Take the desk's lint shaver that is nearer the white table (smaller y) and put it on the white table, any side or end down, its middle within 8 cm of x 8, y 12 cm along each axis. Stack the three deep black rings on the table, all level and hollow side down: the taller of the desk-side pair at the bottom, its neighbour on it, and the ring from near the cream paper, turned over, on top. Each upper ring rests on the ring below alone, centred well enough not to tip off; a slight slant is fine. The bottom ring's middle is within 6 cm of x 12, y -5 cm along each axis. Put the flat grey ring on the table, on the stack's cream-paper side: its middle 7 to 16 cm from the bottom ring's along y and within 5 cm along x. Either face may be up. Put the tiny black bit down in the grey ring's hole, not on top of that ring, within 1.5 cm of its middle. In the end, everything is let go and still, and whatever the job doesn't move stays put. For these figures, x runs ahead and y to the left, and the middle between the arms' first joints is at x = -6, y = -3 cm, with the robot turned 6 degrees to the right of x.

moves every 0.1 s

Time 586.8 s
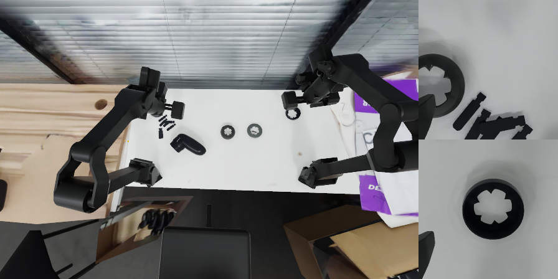C576 R582665321500600498599501511086 L449666323507595531598500479085

L451500501500480500500
L468500500500487499500
L487500499500494500500
L496500500
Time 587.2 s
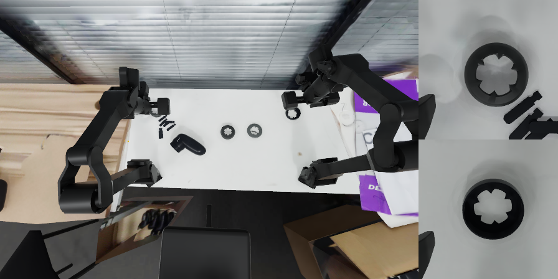C576 R582665321500600498599501511086 L435666323501595532600499499085

hold
hold
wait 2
L500504501500500500494
L500509503500500500494
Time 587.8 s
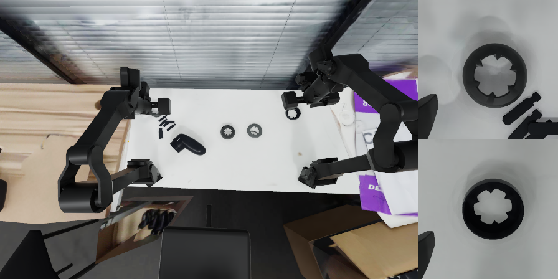C576 R582665321500600498599501511086 L435667323501595533600499499080

L499518506
L500524509
L500525509
L500522508
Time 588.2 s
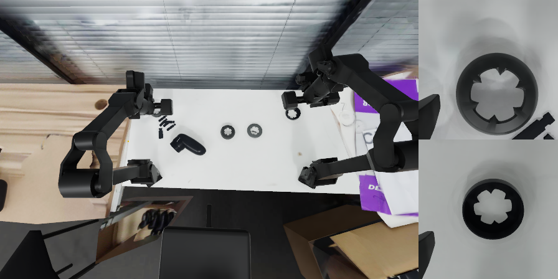C576 R582665321500600498599501511086 L435676327501595532600499500079

L500516505
L500511503
L500506501499500500468
L500503500499500500468
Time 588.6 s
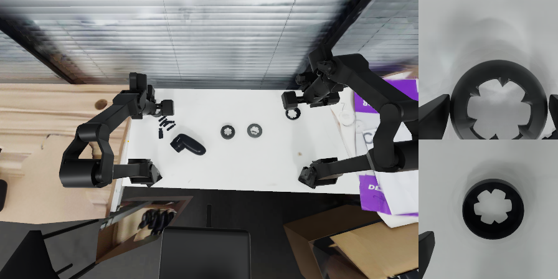C576 R582665321500600498599501511086 L435680328501595532600499500061

L500501500500500500481
L500501500500500500490
L500500500500500500491
L500500500500500499491
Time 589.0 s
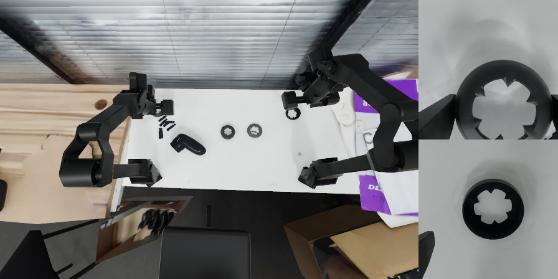C576 R582665321500600498599501511086 L435680328501595532600500500057

hold
hold
hold
hold
L500493497
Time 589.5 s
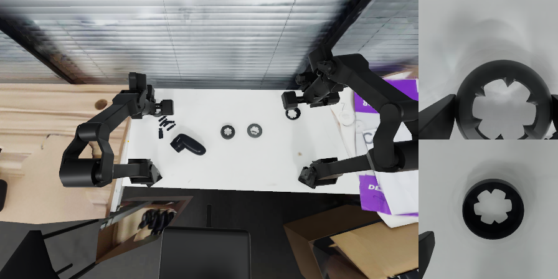C576 R582665321500600498599501511086 L435680328501595532600499500057

L500486496
L504473494500502500490
L509464493500504500490
L529473494501512500490
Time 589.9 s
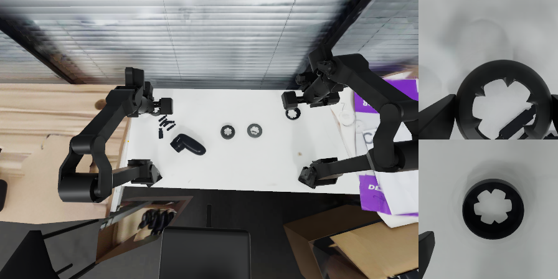C576 R582665321500600498599501511086 L438670325502595531600499495057

L546487495501518500490
L562497491500525500490
L568498488500528500490
L570500481500530500490
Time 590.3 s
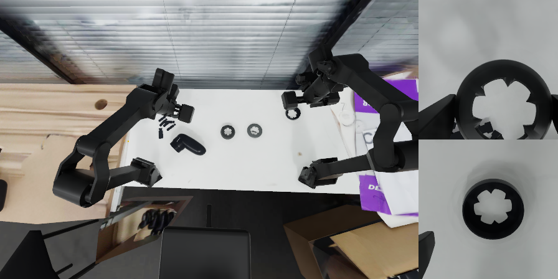C576 R582665321500600498599501511086 L462668321513595528592499461057

L570500476501529500490
L569500469501529500490
L568499465500529499490
L561501461500527499490
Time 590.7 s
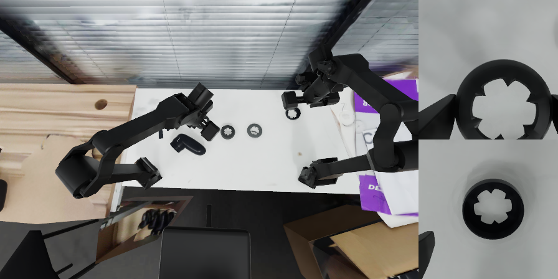C576 R582665321500600498599501511086 L488668308523595521569499428057

L557500459500526499490
L540500468500518500490
L525499478500512500490
L511500490500505500490
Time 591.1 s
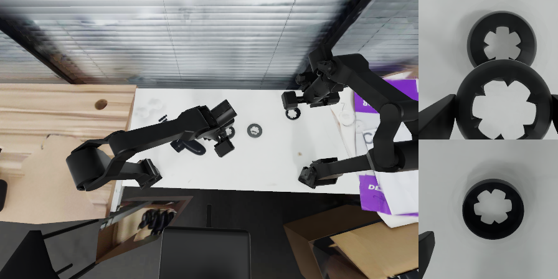C576 R582665321500600498599501511086 L502669296527595515551499414057

L504499497
hold
L501499501
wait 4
R500505500500500500494 L505500504
R500510501500500500494 L509501507
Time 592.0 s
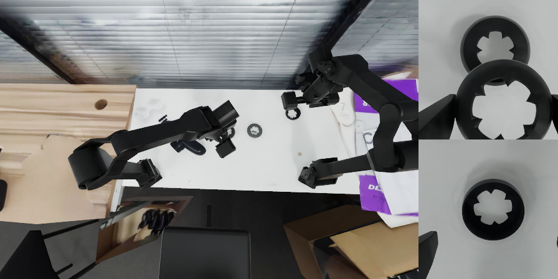C576 R582666321500600498599501511080 L504669296528595515550499413057

R500520501 L518503512
R500527501 L523505515
R500528499 L519507512
R500524500 L511508507
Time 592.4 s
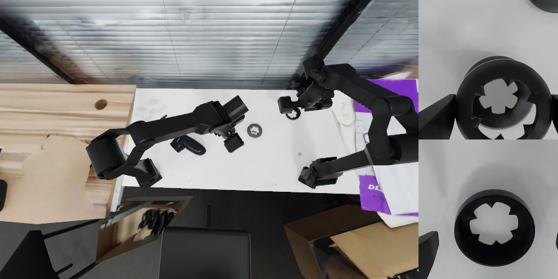C576 R582675321500600498599501511080 L511671301528595515550499413057

R500517500 L505508503
R500511500 L502507502
R500505500500500500466 L500506500
R499502500500500500466 L500506499
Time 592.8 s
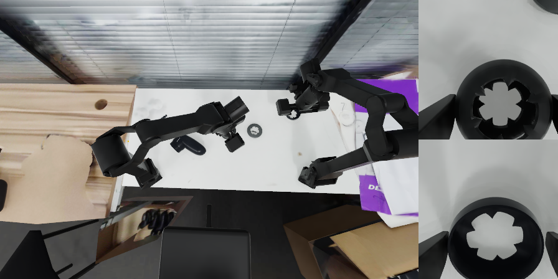C576 R582680322500600498599501511061 L512674302528595515550499413057

R500501500500500500480 L500503500
R500501500500500500490 L500502500
R500501499500500500490 L500501500
R500501499500500500490
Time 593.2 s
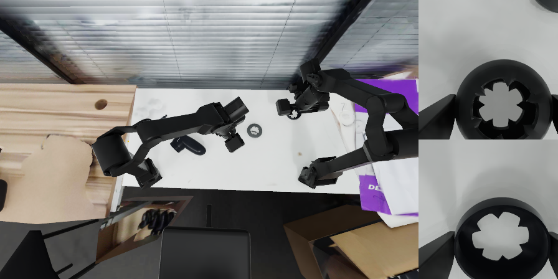C576 R582680322499600499599501511056 L512675302528595515550499413057

hold
hold
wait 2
R500491500 L500500500500500500523
R500482499 L499499500500500500523
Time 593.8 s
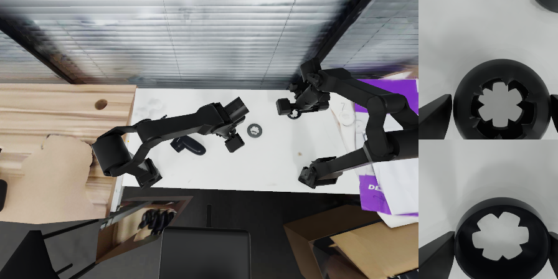C576 R582678322499600499599501511056 L512675301528595515550499413073

R496468500502498500490 L500499500500500500516
R492459500504497500490 L501498501
R478463500511491502490 L501493501
R466471498517486503490 L500489500
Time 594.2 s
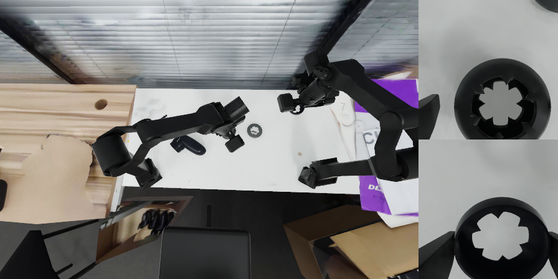C576 R576664321498600509598501520056 L512674302527595515550499413080

R458477495521482505490 L500478498501498497500
R454477492522481507490 L500470496501496495500
R453477488522480509490 L499467487500489486506
R454476485522480510490 L498467478499483478506
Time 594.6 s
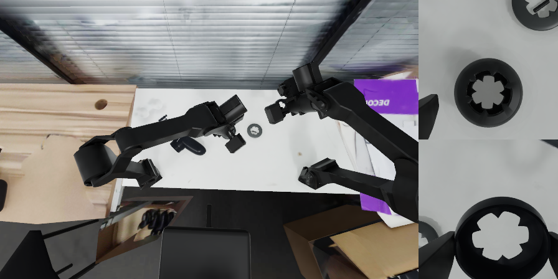C576 R558655318482592536589500545056 L512662298538591519558493419083

R455476482521481512490 L497467473496480471500
R456475479520481513490 L496465472494479467500
R458475475519481514490 L494465471490481465500
R459476472518480515490 L494464470486484465500
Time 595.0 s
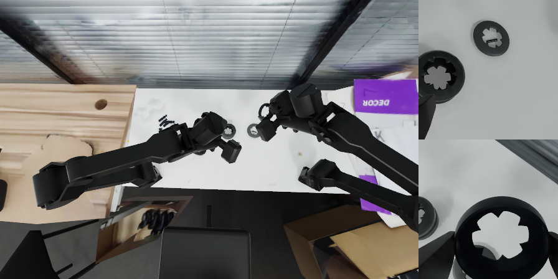C576 R540645308454573550574500568056 L510648287568569526567456440085

R461476468517480517490 L492463473483486464500
R462475466516481518490 L491463472481489464500
R465475462514481519490 L489464474477492464500
R467475460513480520490 L489464474475495465500
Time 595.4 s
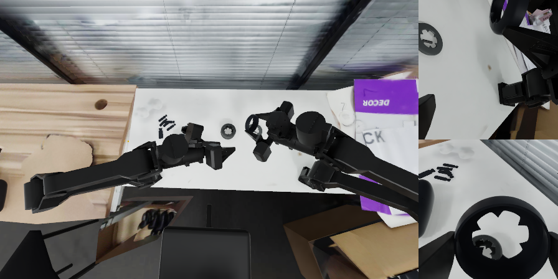C576 R526636294425547546552500585056 L507634276591535523542415467085

R471475458512480521490 L488464476474498466500
R474475456511481522490 L487465476473501468500
R478476454509481522490 L490475484480502477500
R481477454507481522490 L493483490487503484500
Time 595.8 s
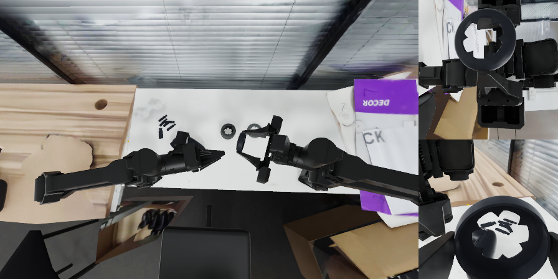C576 R515626277405515527528500596056 L503622268599505516506400497085

R488483466504487516490 L497492497495501493500
R493488476502491510490 L499498499
R497495489501496504490
R499499497
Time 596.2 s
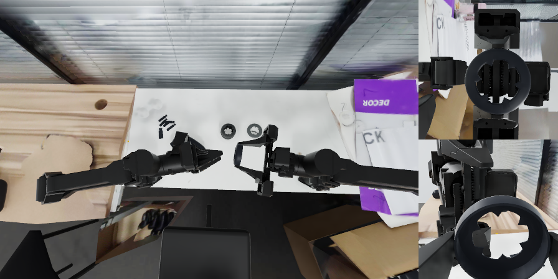C576 R513622269401502517517500599056 L502621267599502515502400500085

hold
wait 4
L504500501
L508500502
L516499504
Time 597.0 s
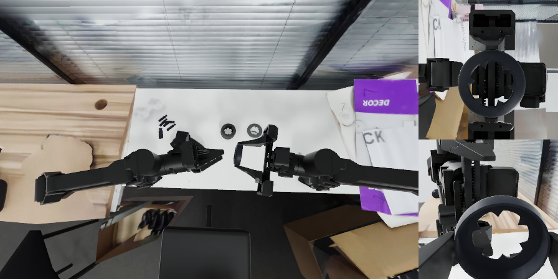C576 R513622269401502517517500599056 L504620268599501516501400500085

L522500506
L523500503
L521500500
L515500498
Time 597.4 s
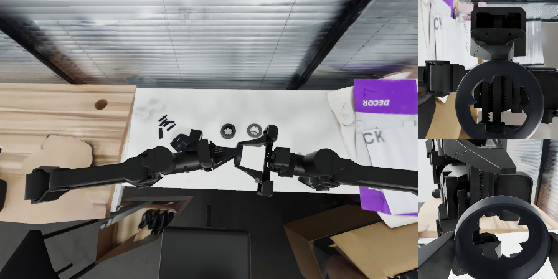C576 R513622269401502517517500599056 L513621269599502515502400500085

L510500499
L505500499500500500460
L502501500500500500460
L501500500500500500474
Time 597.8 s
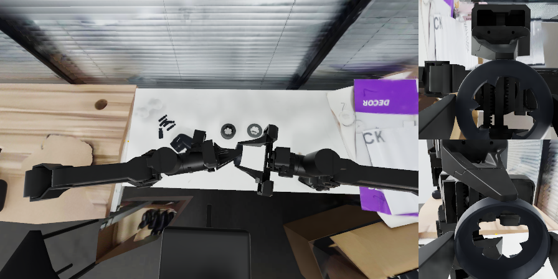C576 R513621269401501517517500599056 L515621269599502515502400500057

L501499500500500500488
L500499500500500499489
L500500499499500499489
R499502500
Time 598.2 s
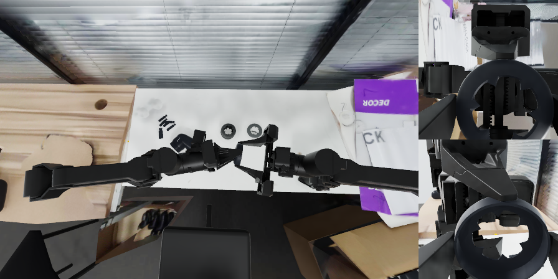C576 R513621269402501517517500598056 L515621269599502516502400500056

hold
hold
hold
hold
R501500500500500500526
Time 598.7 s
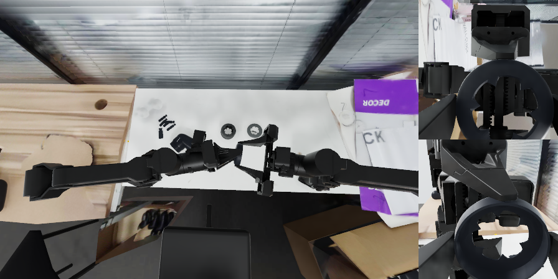C576 R513621269402501517517500598060 L515621269599502516502400500056

R501500500500500500526
R500502500500500500518
R501500499
R506499498 L498500500
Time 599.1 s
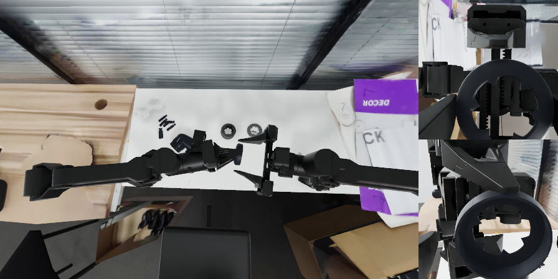C576 R513622268401502517517500599081 L515620269599501516501400501056

R510499499 L496500502
R519501501500502498500 L492503504503500503490
R526503502499503496500 L490506505505499506490
R532507515497509489500 L493517511513498516490
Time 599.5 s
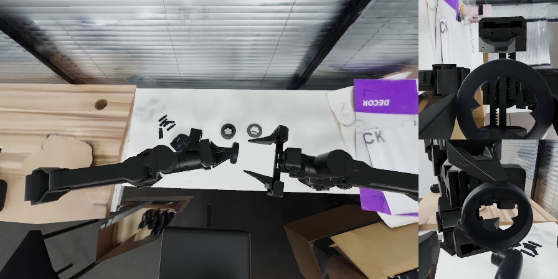C576 R521623269402507520520500598081 L512622270598507517508400495056

R534510528495515483500 L495525515520497524490
R539513534492520478500 L496532520525499530490
R543515534490522476500 L496535520526502534490
R545514528489522477500 L495536523525505536490
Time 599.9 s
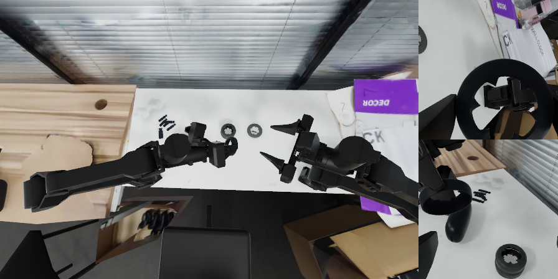C576 R538627282417537542546500589081 L510635278588540524546419464056

R544514523488521478500 L495535522523508536490
R532511514490515485500 L493535522519511535490
R521507508493510491500 L493535521517513536490
R508503503497504496500 L492535521513517535490
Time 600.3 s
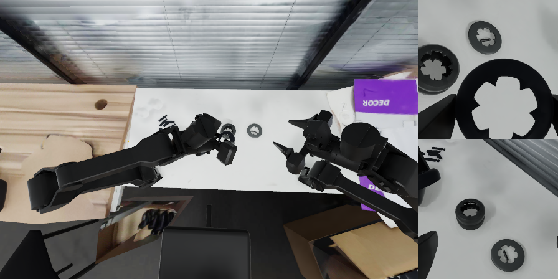C576 R549631287435556551562500578081 L508649287565572525568462437056

R503500501 L492535520511519535490
L490534521507520533490
L490532519504521531490
L492523515501516522490
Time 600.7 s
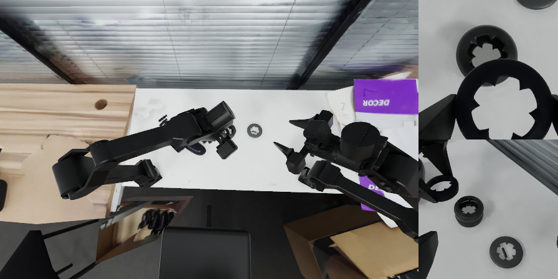C576 R549631287436557551562500578081 L504661294535592518556495417056

L495515508499511514490
L498507503499505506490
L499502501
hold
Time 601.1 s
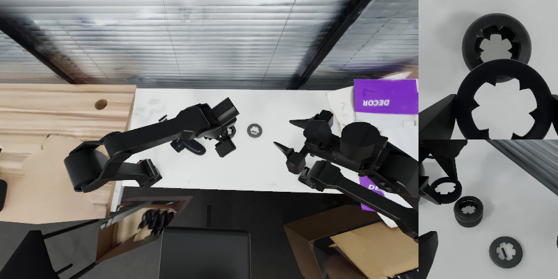C576 R549630287436557551562500578081 L503664296528595515550499413056

hold
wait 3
L504502503
L509503506
L517505511
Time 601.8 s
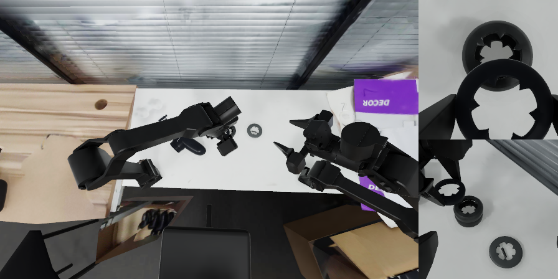C576 R549631287436557551562500578081 L506665298528595515550499413056

L523506515
L518509512
L511510506
L505508503
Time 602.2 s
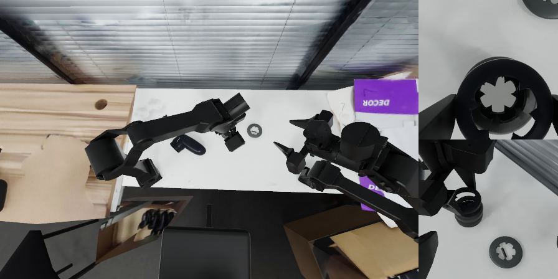C576 R549631287436557551562500578081 L511668301528595515550499413056

L502507501
L500506500
L500506500
L500504500
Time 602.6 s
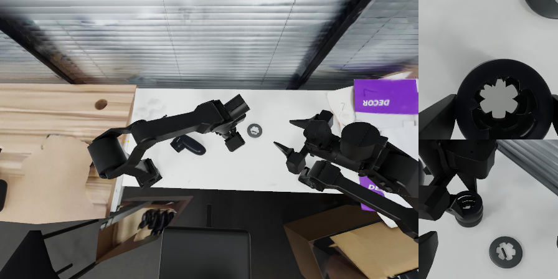C576 R549631287436557551562500578081 L512671301528595515550499413056

L500503500
hold
hold
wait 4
L500502500
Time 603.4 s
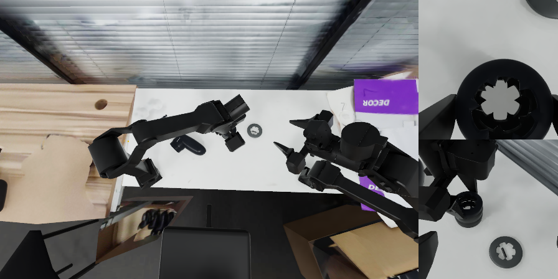C576 R549631287436557551562500578081 L512671302528595515550499413056

L499503500
L500500500
L500500500
hold
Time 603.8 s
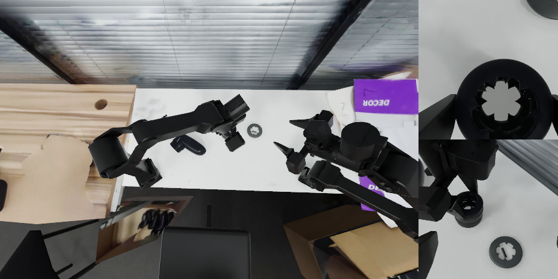C576 R549631287436557551562500578081 L512671302528595515550499413056

hold
hold
L500500499500500500524
L500499500500500500524
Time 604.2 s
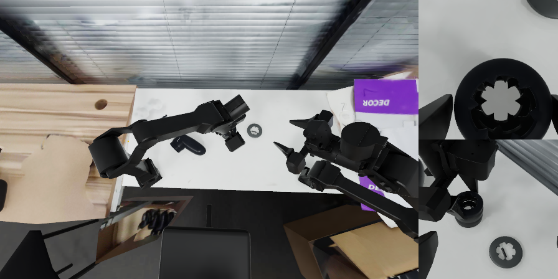C576 R549631287436557551562500578081 L512671302528595515550499413072

L500499500500500500517
L501499500
L501491500
L500485500
